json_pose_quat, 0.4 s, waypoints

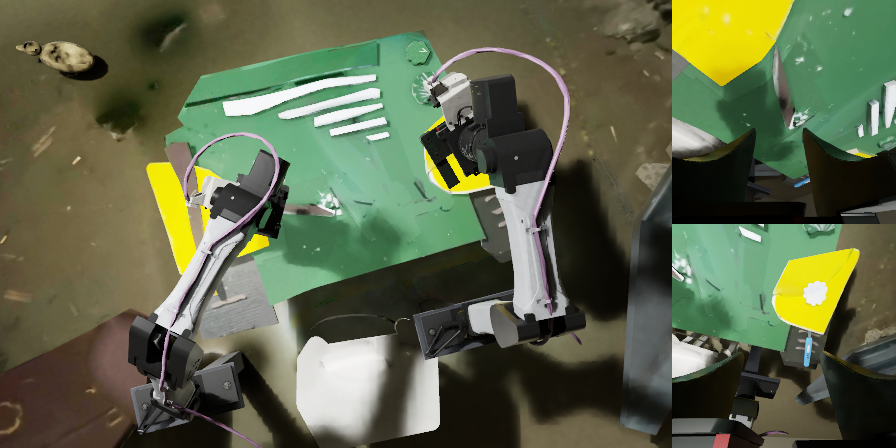R 313 -325 263, 36 7 -93, 33 -94 5, 86. L 321 26 104, 16 1 -99, 87 -48 14, 54. Camera 163 -63 1210, 9 -2 -100, -25 -97 -1
{"right": {"position": [0.313, -0.325, 0.263], "rotation": [0.005, -0.968, -0.168, -0.188], "gripper": 0.086}, "left": {"position": [0.321, 0.026, 0.104], "rotation": [0.036, 0.856, 0.510, 0.074], "gripper": 0.054}}

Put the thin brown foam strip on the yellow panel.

{"right": {"position": [0.274, -0.356, 0.311], "rotation": [0.016, -0.972, 0.011, -0.233], "gripper": 0.087}, "left": {"position": [0.330, -0.007, 0.049], "rotation": [0.002, 0.788, 0.615, 0.012], "gripper": 0.048}}
